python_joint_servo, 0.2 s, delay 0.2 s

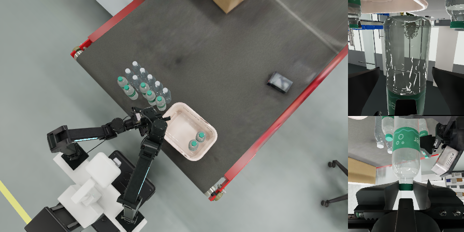R joints 22 113 126 -49 -31 -22, 458 40 389, 42 74 -53, -86 50 1, 27. L joints -24 96 47 47 1 1, 456 47 267, 91 -41 -7, 41 91 0, 80. Camera 345 -237 1488, 16 16 -97, 71 -71 0
right.servo_j([0.388, 1.975, 2.197, -0.850, -0.544, -0.382])
right.gripper.move(0.027)
left.servo_j([-0.414, 1.675, 0.812, 0.824, 0.013, 0.025])
left.gripper.move(0.080)

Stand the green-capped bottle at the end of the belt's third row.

right.servo_j([0.389, 1.976, 2.198, -0.852, -0.544, -0.382])
right.gripper.move(0.000)
left.servo_j([-0.418, 1.692, 0.832, 0.819, 0.012, 0.026])
left.gripper.move(0.038)
